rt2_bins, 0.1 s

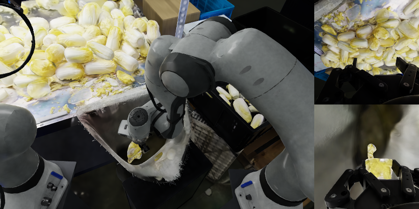R 277 73 -217, 19 5 -98, -80 -58 -18, 62. L 350 431 404, 47 1 -88, -2 100 0, 88. Camera -194 -10 710, 62 0 -79, 4 -100 2

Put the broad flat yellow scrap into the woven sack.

0 130 129 122 128 128 128 192 128 128 128 128 128 128 0
